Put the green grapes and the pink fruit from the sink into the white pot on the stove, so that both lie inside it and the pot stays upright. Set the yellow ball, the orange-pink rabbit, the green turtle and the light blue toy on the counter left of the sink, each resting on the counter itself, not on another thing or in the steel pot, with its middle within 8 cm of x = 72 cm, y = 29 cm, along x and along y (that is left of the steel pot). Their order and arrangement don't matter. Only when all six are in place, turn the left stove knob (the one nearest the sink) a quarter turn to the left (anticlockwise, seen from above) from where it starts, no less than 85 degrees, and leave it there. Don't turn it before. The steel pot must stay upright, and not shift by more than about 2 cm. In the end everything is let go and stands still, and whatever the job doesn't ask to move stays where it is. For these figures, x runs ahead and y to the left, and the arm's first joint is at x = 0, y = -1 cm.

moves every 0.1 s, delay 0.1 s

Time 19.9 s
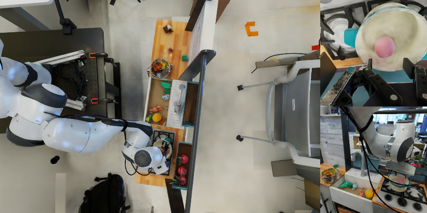C588 R508750190530594483532507594059e400633249

R482483550496508506509
R481491546496508506508
R479496546495508506508
R477497545495509506508
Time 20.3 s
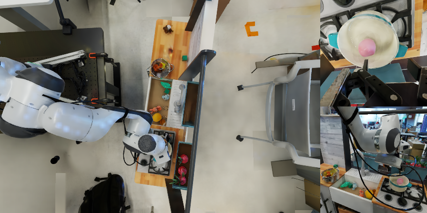C588 R508746203524594477539512591071e404624259

R477497543494509506506
R478500546494510506500
R479502547493510506500
R478506548493510507500
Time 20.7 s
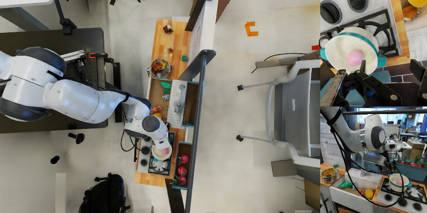C588 R506747216518594470548519586079e408620272

R479504535495507506500
R479508533496507507500
R478512531496507507500
R478516534495508507500
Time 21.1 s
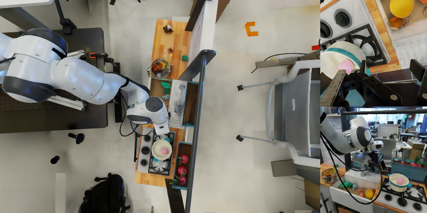C588 R504749229512592464554524580079e410619285

R481515528496506506500
R483519530495505507500
R483521531495505507500
R483524534495506507500
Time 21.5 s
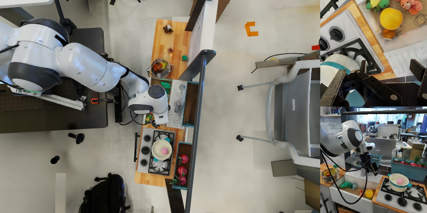C588 R502753239507591460559529576079e411620294

R486519526496505506500
R488522524495505505500
R489524519496505505500
R489525516496504505500
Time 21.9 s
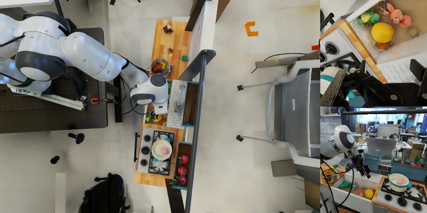C588 R499759249502590457562533571079e412624301

R490525515496504505500
R491520511497503505500
R492518504498502504500
R493516498498501504500
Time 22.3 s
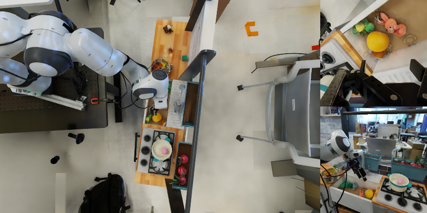C588 R498765254499589454564536568079e413629305

R492515494499501504500
R492514493499501504500
R492514495500501503500
R492514495500502503500
